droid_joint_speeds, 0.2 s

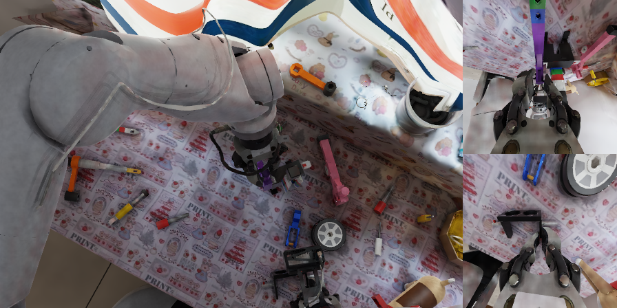R joints 15 -85 -71 -122 58 32 -30, 240 -97 15, 29 22 -93, 61 -79 0, 4. L joints -23 -81 62 -77 -127 36 -26, 392 81 111, -23 -31 -92, 74 -67 4, 16. Camera 202 52 1030, 20 11 -97, 46 -89 0

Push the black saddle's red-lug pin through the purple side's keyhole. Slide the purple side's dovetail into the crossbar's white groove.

[0.00, 0.00, 0.00, 0.00, 0.00, 0.00, 0.00, 1.00, 0.04, -0.01, 0.01, 0.04, 0.01, -0.01, -0.02, 1.00]
